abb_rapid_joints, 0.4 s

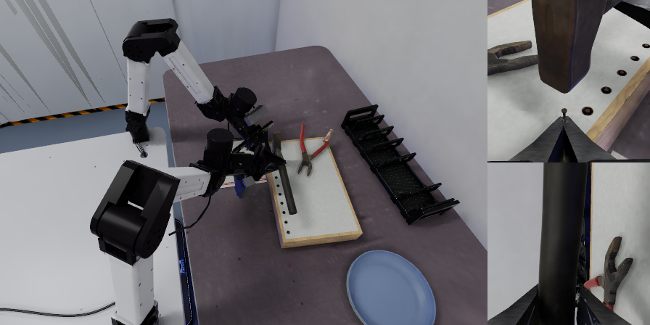R joints 53 114 60 34 58 110, 399 -7 133, 98 -10 -20, -19 9 -98, 21. L joints -17 108 45 36 38 19, 397 68 69, 48 -80 -37, -86 -52 0, 0. Camera 209 -374 719, 13 55 -82, 97 -23 0
T_ROB_R: MoveAbsJ [53.0,113.6,60.3,34.3,57.8,109.9], vmax, fine, tool0;
T_ROB_R: g_MoveTo 20.6;
T_ROB_L: MoveAbsJ [-17.3,108.0,45.0,36.0,38.3,18.7], vmax, fine, tool0;
T_ROB_L: g_MoveTo 0.3;

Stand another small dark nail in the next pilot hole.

T_ROB_R: MoveAbsJ [53.0,113.9,60.1,35.1,57.8,109.9], vmax, fine, tool0;
T_ROB_R: g_MoveTo 0.0;
T_ROB_L: MoveAbsJ [-17.2,109.9,44.4,38.1,38.4,18.8], vmax, fine, tool0;
T_ROB_L: g_MoveTo 0.0;
